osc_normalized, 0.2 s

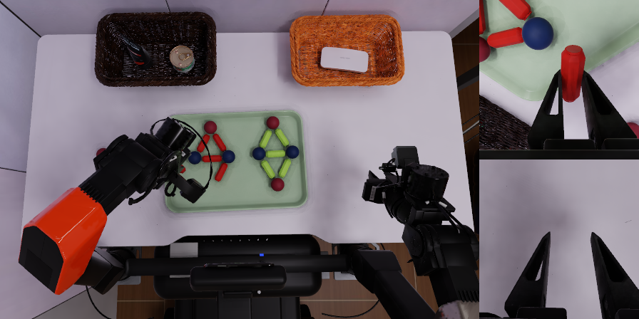R 218 -333 122, 57 -1 -82, -2 -100 0, 35. L 254 149 89, 14 -10 -99, -69 70 -17, 17. Camera 145 -2 874, 15 -1 -99, -2 -100 0

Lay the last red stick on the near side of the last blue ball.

[0.000, 0.000, 0.000, 0.000, 0.000, 0.000, 0.22, -0.042, -0.215, -0.046, 0.013, 0.010, -0.231, 1.00]
